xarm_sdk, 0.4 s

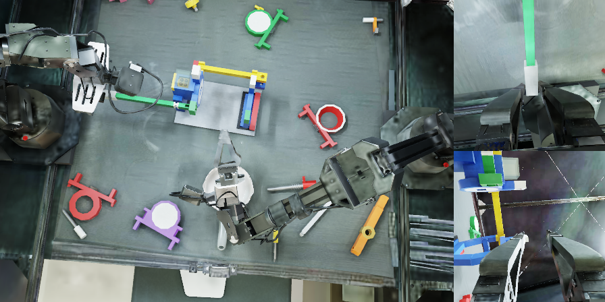R -33 10 161, 93 24 27, -27 0 96, 28. L 60 298 119, 1 1 -100, -100 10 -1, 16. Camera -272 -11 1031, 23 1 -97, 7 -100 0
right.set_servo_cartesian([-32.8, 9.7, 161.1, 74.6, 3.8, 103.4])
right.set_gripper_position(371)
left.set_servo_cartesian([60.2, 298.3, 119.0, -179.4, 0.6, -95.5])
left.set_gripper_position(215)

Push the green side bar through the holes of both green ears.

right.set_servo_cartesian([-32.6, 9.6, 161.1, 74.6, 3.8, 103.3])
right.set_gripper_position(376)
left.set_servo_cartesian([59.4, 282.2, 120.9, -178.9, 0.2, -95.8])
left.set_gripper_position(0)
